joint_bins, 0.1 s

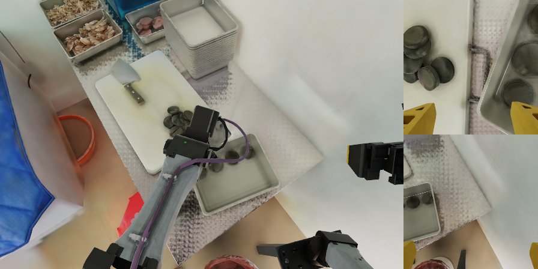R joints -21 58 98 -90 -5 -11, 176 -279 357, 63 -14 -76, -15 -99 5, 93. L joints -32 96 74 -41 -7 35, 354 37 124, 44 -12 -89, -83 -44 -35, 59. Camera 93 85 750, 43 -10 -90, -22 -97 0

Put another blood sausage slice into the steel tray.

128 128 128 128 128 128 255 137 141 146 117 137 105 167
